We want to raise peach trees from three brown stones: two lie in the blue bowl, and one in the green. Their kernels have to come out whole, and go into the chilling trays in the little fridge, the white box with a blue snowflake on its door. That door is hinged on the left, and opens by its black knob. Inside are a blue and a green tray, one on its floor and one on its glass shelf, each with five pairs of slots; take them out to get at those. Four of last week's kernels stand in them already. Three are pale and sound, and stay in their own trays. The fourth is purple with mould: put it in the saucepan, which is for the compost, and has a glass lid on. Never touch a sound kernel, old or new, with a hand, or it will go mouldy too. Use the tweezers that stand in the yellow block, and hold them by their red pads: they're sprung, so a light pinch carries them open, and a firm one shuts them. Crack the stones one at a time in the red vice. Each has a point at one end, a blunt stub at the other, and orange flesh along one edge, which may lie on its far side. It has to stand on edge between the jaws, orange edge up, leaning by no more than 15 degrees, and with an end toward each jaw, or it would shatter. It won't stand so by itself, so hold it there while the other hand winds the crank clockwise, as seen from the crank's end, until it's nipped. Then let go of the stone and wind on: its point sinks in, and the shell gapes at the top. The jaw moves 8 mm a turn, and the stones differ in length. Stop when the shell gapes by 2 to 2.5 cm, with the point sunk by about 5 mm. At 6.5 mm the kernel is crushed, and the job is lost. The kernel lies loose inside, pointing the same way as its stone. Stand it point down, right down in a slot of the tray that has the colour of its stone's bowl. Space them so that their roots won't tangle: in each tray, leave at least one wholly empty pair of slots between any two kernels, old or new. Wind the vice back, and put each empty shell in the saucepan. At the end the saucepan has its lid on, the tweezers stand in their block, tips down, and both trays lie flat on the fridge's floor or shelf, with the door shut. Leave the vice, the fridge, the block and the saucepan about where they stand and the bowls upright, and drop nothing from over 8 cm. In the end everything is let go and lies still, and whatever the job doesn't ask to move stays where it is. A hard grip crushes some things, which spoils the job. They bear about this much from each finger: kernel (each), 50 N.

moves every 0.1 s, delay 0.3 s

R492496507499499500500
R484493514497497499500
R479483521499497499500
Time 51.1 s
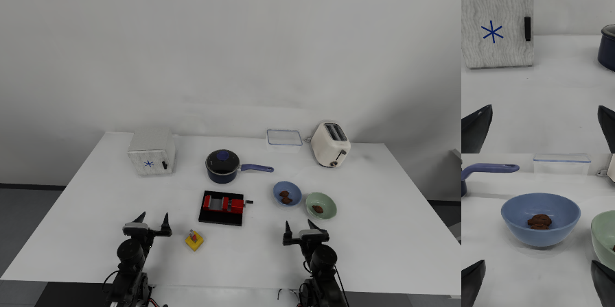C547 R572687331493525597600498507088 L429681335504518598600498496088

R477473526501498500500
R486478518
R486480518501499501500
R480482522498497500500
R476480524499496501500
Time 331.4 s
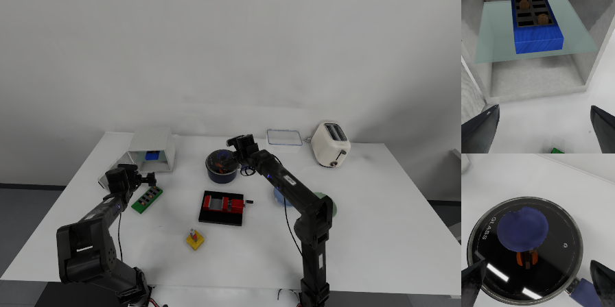C547 R508665395466568565589500546087 L405680379509549587599499490076

R531497490501506501500 L500509470501512501500
R539496489501508501500 L499512464501514500500
R527493494502506501500 L502507476501511500500
R525494493502505501500 L502507479501510500500
R530496490501506501500 L499509477501511500500
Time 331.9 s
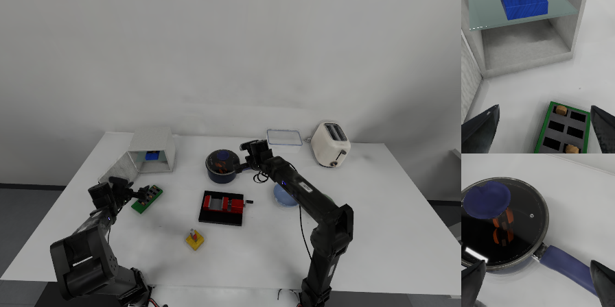C547 R524664390473568568593500537087 L402685366523549584596499474076

R538495489501507501500 L496513473501512499500
R526494493502505502500 L500508482501509499500
R525496492502505501500 L501504486502508500500
R529497489501506501500 L498505486502508500500
R535495488501507501500 L497507483501508499500
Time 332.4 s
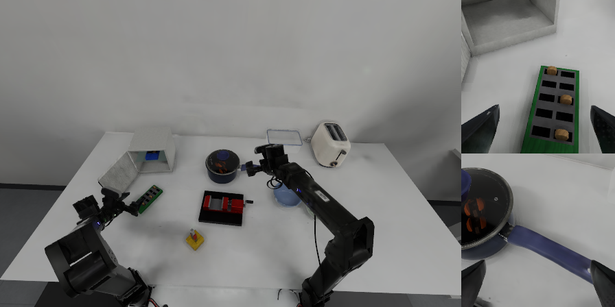C547 R537663385479567571596499529087 L399690356534549580592498462076

R526495492502505501500 L500504487501507499500
R520497493501504501500 L502502490502506499500
R518497493501503501500 L501501492502505499500
R519496493501503501500 L501501492502504499500
R515496494 L502500493502504499500
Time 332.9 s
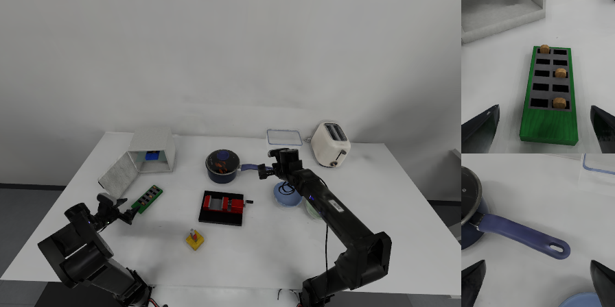C547 R549663381485567573598500521087 L397693350541549577588499453076

R512497494501502500500 L502499494502503499500
R510497495 L502498496502503498500
R509497496 L502498496502502498500
R509498496501501500500 L503498496501502498500
R508498495501502501500 L502498496501502498500
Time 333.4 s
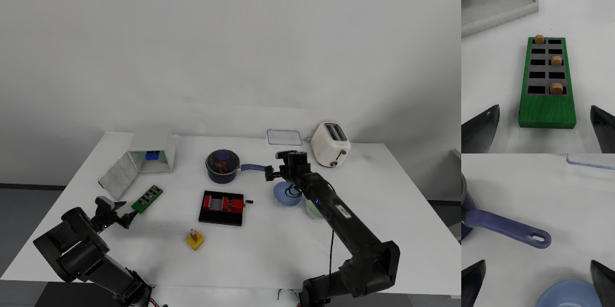C547 R556663378487567574599500517087 L396695348544549575586500449076

R508497496 L502499496501502498500
R506496497 L503498497502501498500
R503496499 L503496499502501498500
R501496499 L503496500502501498500
R501496499 L503496499
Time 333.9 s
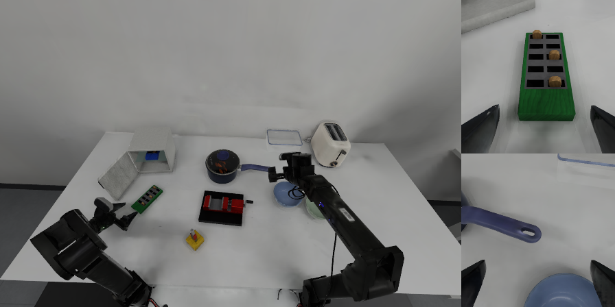C547 R559663377489567574599500515087 L395696346545550574585500447076

R501497499 L504496499501500497500
R501497499 L503497499
R501497500 L502498500
R501498500
hold
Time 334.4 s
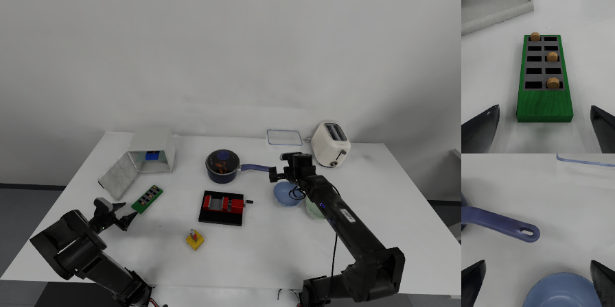C547 R559663377489566574599500515087 L396695346547548574585500447076

hold
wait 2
L502512503
L504524505
L505524512
L506518517
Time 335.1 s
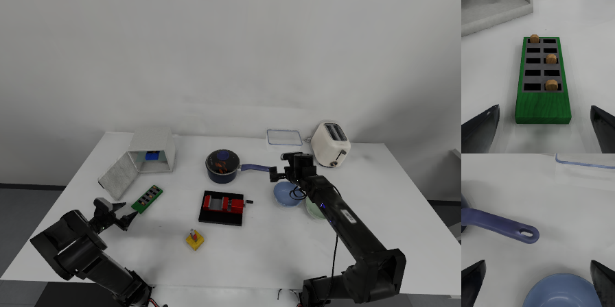C547 R559662377489566574599500515088 L396696346547547575585499447076

L504512517501499503500
L502510513
L498505508
L497503504
L497503501
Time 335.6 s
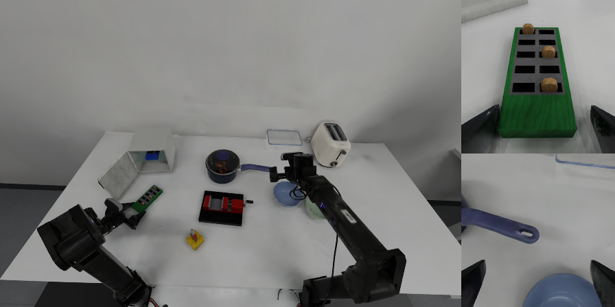C547 R559662377489566574599500515088 L401704352548547574584499446076

L498503501
L498503501499499501472
L498503501499499501472
L498502500500499501484
L499502500500500501490
